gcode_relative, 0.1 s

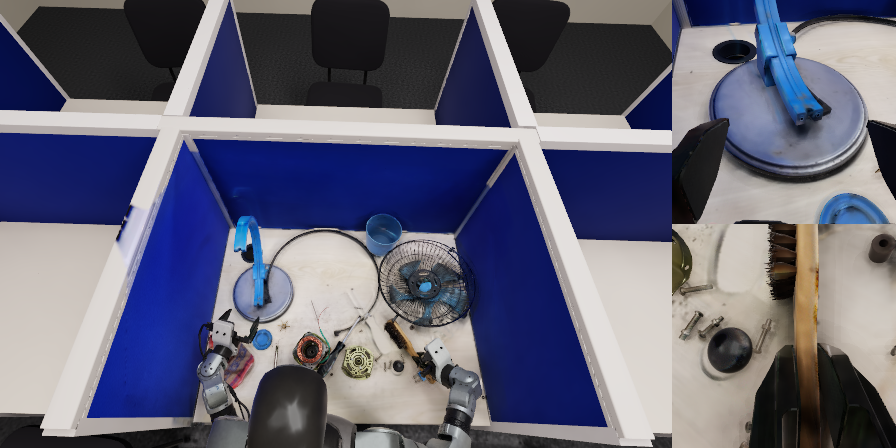R 217 -291 24, 45 55 -70, 60 -77 -23, 11. L 282 219 91, 92 -23 -32, -22 -97 6, 82. Camera 56 -48 1059, 49 2 -87, 7 -100 1

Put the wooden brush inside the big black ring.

T1 G91 G1 X-1.6 Y1.8 Z10.4 A-2.1 B2.3 C0.1 S0.0
